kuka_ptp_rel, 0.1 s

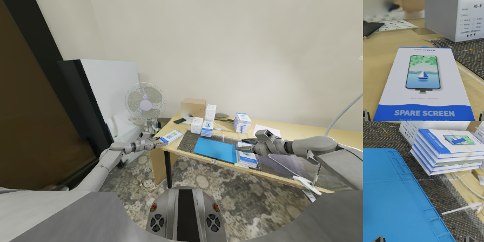R joints -109 -43 30 -122 8 -33 49, 281 -366 117, 74 34 -58, 59 -73 34, 69. L joints 70 25 1 -71 -9 9 -51, 432 184 28, 68 -64 -34, -69 -73 0, 98. Base. Camera -242 27 565, 89 0 -46, 0 -100 0

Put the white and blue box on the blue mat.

R: GRIP(69.8)
L: PTP_REL {A1 0.47, A2 0.31, A3 -0.27, A4 -0.69, A5 -0.13, A6 0.39, A7 -0.14}
L: GRIP(95.0)
